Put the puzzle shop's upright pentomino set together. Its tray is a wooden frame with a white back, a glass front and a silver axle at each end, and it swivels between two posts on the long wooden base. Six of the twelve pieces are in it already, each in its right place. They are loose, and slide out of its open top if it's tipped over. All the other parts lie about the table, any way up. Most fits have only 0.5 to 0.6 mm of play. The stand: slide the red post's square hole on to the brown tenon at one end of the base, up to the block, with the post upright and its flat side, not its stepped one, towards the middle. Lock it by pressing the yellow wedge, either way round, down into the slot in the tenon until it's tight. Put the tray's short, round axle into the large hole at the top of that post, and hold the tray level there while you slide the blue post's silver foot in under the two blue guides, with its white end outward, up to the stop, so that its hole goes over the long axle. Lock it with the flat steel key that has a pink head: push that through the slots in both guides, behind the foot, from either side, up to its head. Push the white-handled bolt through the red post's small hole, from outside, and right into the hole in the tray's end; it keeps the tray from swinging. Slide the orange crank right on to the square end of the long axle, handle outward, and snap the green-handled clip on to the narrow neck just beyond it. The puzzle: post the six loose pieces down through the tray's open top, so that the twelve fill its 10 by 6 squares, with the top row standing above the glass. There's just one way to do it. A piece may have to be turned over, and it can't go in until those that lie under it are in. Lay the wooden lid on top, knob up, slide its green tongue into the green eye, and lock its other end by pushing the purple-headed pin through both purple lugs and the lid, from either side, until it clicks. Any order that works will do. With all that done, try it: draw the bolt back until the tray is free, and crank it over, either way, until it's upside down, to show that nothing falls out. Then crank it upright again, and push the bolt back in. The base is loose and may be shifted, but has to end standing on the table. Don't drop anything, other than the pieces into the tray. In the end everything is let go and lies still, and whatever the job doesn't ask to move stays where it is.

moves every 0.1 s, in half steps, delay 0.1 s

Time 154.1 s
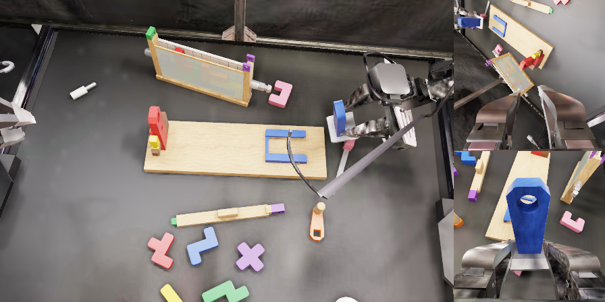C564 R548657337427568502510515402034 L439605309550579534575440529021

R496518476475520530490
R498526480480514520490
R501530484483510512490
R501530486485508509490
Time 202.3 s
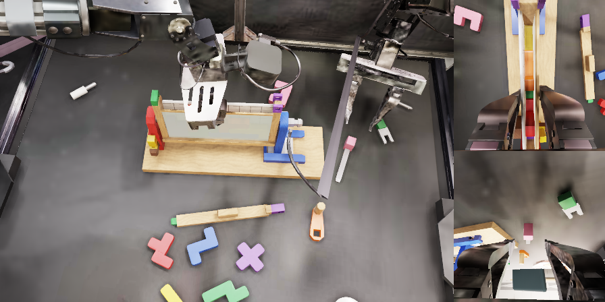C564 R560665341478577440406500535039 L495644335516599498506502600019

R496506496 L492520499499498506490
R496504498 L490520501499498506490
R496502498 L490520501499500506490
R496502496 L492520499499500506490
R496502498 L492518501
L490520501499498506490
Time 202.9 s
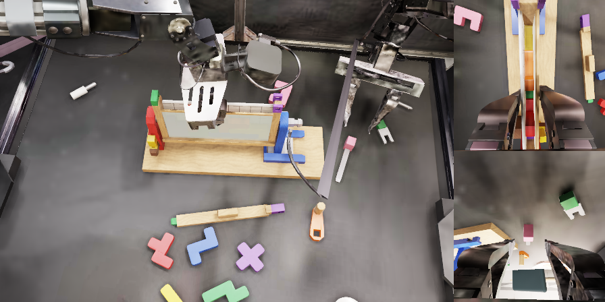C564 R559666340478577440406501535039 L495644335516599498506502600019

L492520499499500506490
L492520501
L492520499499500506490
L492520499499500506490
R497510492 L490522501499498506490
R493518489 L492520501
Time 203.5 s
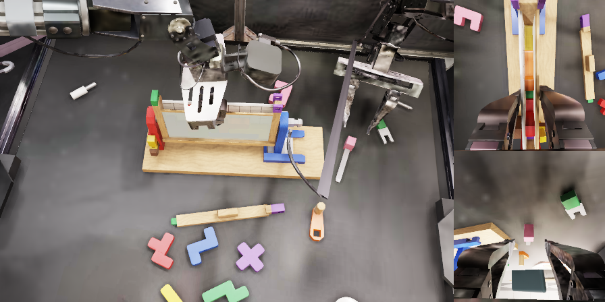C564 R559666340479577440406501535039 L495644335516599498506502600019

R493522485 L492520501499500506490
R495514488498502500500 L492520499499500506490
R495512490 L490520501499500506490
R497510488 L492520499499500506490
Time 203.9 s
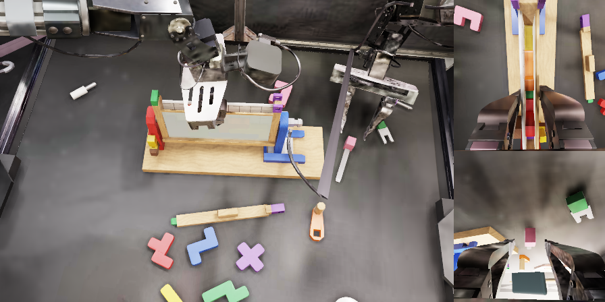C564 R558669338479577440406501535039 L495644335516599498506502600019

R495512488 L492520499499498506490
R497514486 L492520499499498506490
R495514486 L492520501
R497510488 L490520503499500506490
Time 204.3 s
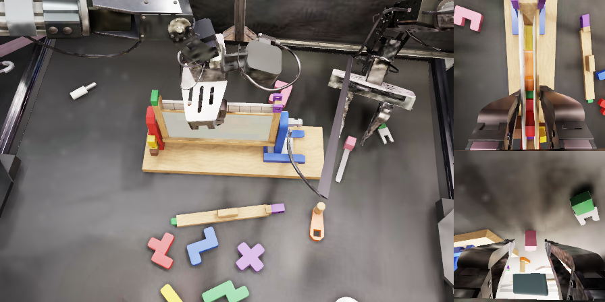C564 R557671337478577440407502536039 L495644335516599498506502600019

R499506492 L492520499499500506490
R499502494 L490520501499500506490
L492520499499500506490
L492520499499500506490
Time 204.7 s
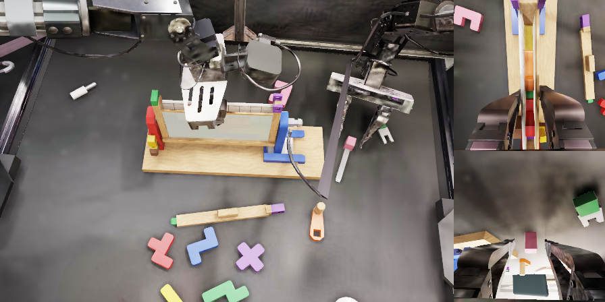C564 R557672336478577440407502536039 L495644335516599498506502600019

L490520501499498506490
L490520501499498506490
L492520499499500506490
L490520501499500506490
L492520499499500506490
L492520499499500506490
L490520501499498506490
R500500500500500500461 L490520501499498506490
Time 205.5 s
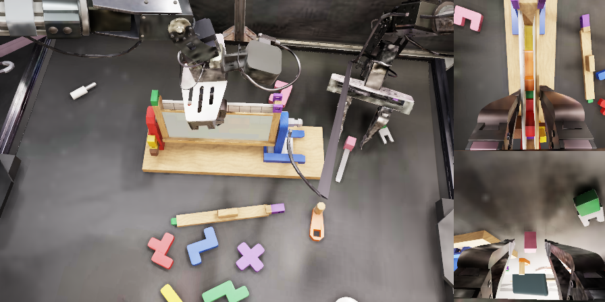C564 R557672335478577440407501536039 L495644335516599498506502600019

R500500502500500502461 L490520501499500506490
R500500502500500500475 L492520499499500506490
R502500502500500500485 L492520499499500506490
R502500502500500500486 L492520499499500506490
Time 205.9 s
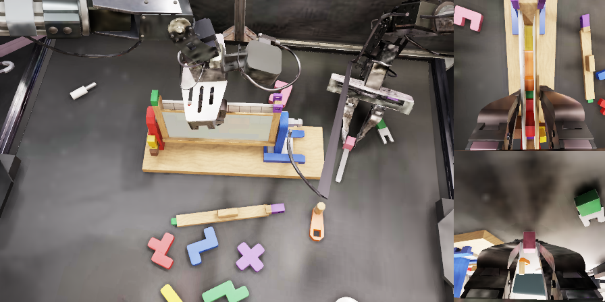C564 R557672335478577440406501535016 L495644335516599498506502600019

R500500500500500500486 L490520501499500506490
L490520501499500506490
L492520501
L492522501499498506490
L490520501499498506490
L492520501
L490520501499500506490
R502476500 L490520501499500506490
R502450500 L490520501499498506490
R500430502 L490522501499498506490
R498420504 L490520501499500506490
R497444506 L492520501
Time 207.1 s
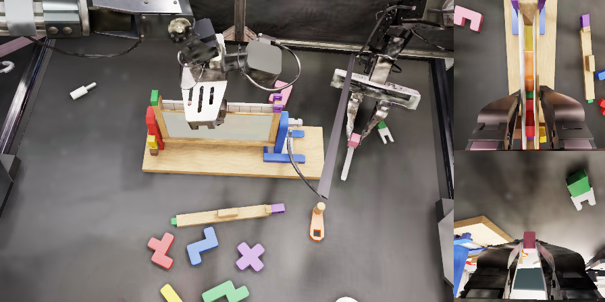C564 R557665334479576438406502535016 L495644335516599498506502600019

R497468508 L492520501
R495486510 L490520501499498506490
R495488510 L492520499499500506490
R495488510 L492520501
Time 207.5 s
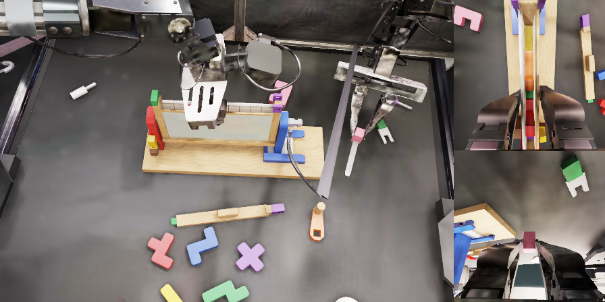C564 R558661334479575438406502534016 L495644335516599498506502600019

R495490510 L490520501499498506490
R497492508 L490520501499498506490
R496496504 L492520499499500506490
L490522499499500506490
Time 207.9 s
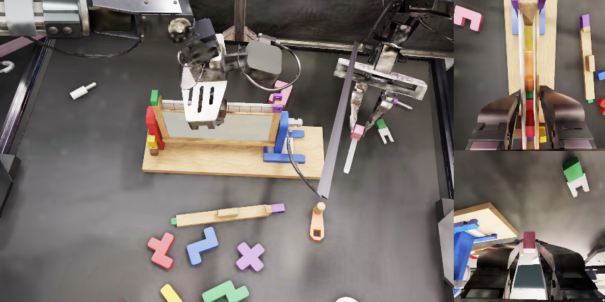C564 R557660335478576439406501535016 L495644335516599498506502600019

L490520501499500506490
L492520501
L492520499499500506490
R498472498512492505490 L492520499499500506490
R496448496525482510490 L490520501499498506490
R493432489533474511490 L490520501499498506490
R494432482535470511490 L490520501499500506490
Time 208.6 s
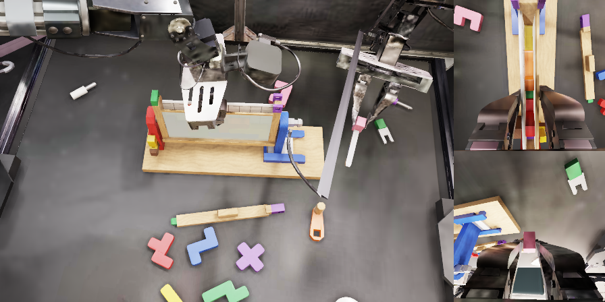C564 R556654336478582446405494530016 L495644335516599498506502600019

R494434480535472511490 L490520501499500506490
R496436482533472511490 L490520501499500506490
R497444484533470511490 L490522501499498506490
R496450482533468509490 L490520501499498506490
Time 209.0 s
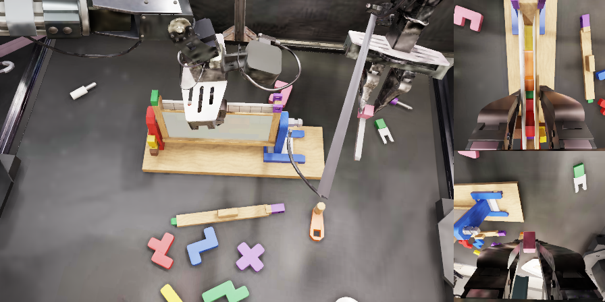C564 R555640335479590462402482512016 L495644335516599498506502600019

R492460479531466505490 L490522499499500506490
R490466479529464506490 L492520501
R490474479526462502490 L490520501499500506490
R490478481526462502490 L490522499499500506490
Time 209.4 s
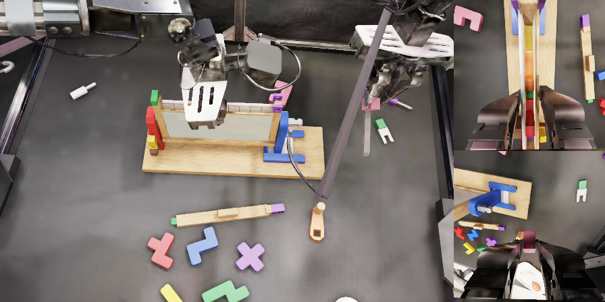C564 R554631332480595477403477488016 L495644335516599498506502600019

R488484481526460500490 L492520499499498506490
R488488481524460500490 L492520501
R488492481522458498490 L490520501499500506490
R488496481522458496490 L490520501499500506490
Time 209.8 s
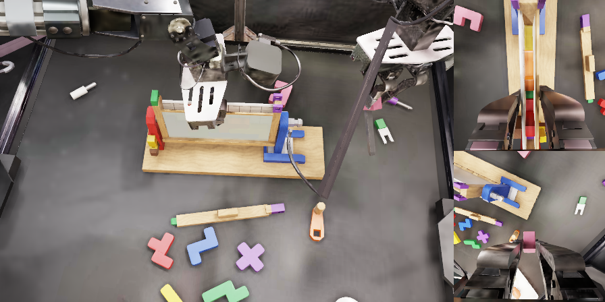C564 R552626329483598490411480460016 L495644335516599498506502600019

R486496481522458496490 L492520499499500506490
R486500481522458496490 L492520499499500506490
R488502481522458494490 L492520499
R486504481522458494490 L492520499499500506490
